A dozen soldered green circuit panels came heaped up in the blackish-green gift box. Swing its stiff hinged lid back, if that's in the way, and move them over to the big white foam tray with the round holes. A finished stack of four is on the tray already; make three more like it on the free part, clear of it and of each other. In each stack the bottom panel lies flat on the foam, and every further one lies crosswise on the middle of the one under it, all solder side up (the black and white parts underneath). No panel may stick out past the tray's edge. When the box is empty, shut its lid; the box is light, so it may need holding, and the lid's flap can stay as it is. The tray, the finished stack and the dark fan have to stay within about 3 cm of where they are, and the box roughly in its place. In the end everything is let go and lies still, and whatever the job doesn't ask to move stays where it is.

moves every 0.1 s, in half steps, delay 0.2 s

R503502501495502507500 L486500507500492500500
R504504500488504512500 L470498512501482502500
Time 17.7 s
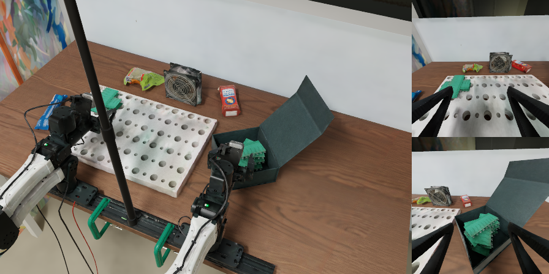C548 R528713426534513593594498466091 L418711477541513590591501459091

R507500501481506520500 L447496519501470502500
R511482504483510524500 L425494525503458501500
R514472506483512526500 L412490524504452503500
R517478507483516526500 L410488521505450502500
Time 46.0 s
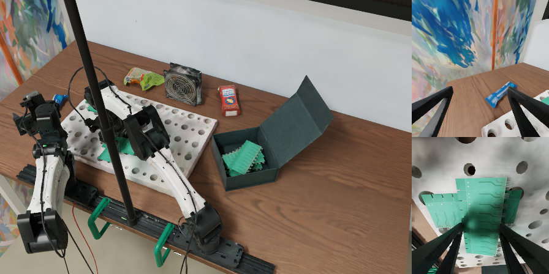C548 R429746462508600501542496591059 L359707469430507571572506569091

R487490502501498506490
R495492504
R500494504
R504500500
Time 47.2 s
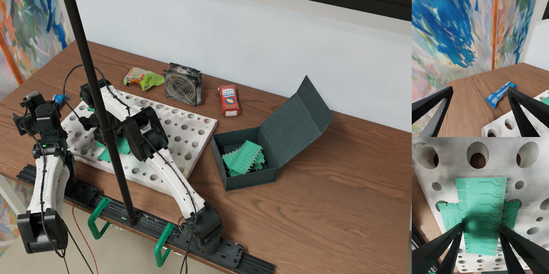C548 R425745462502600503540497591059 L359707469430507571572506569091

hold
R502502499500500500533
R502500499500500500533
R500498500500500500518
R497492504
R497492504
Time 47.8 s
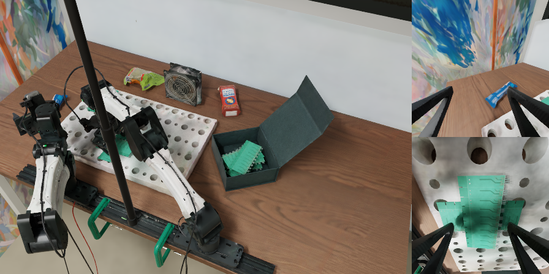C548 R426746461503600501540498592090 L359707469430507571572506569091

R495492504
R495484504
R495474504
R497470504504500503500
R499478503504502503500
R516462497503506501500
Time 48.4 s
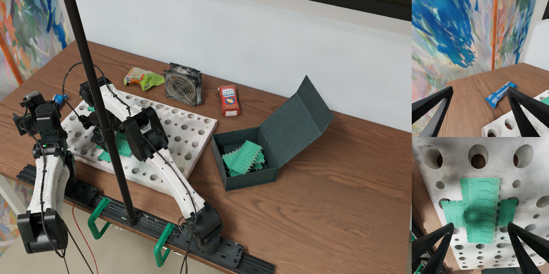C548 R425742462502600503540497592090 L359707469430507571572506569091

R531436494503512501500
R541436494500516500500
R544442499501520502500
R545462501501522502500
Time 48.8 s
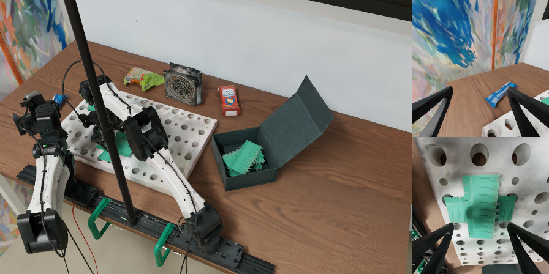C548 R426739461502600502541497591090 L359707469430507571572506569091

R541480498500520500500
R537484498500520500500
R535480499503520501500
R539478499504522503500
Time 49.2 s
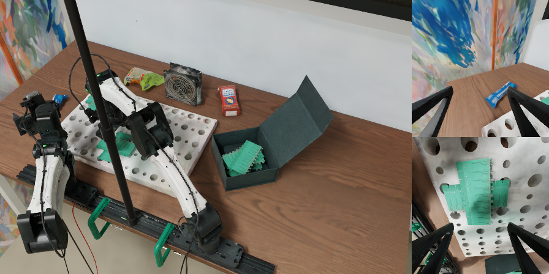C548 R432735460504600501547498588090 L359707469430507571572506569091

R544476499504522505500
R552474497504526505500
R558476497504528503500
R566478495504532503500
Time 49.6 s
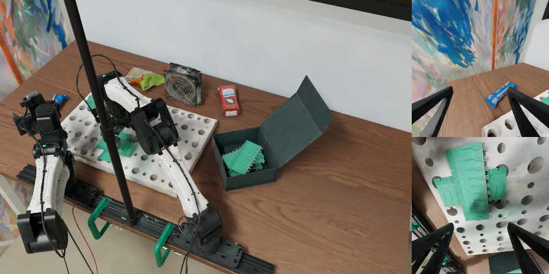C548 R437735459504600501554497584090 L359707469430507571572506569091

R572482492504536503500
R582482490504540503500
R588482489504542503500
R592482489504544505500
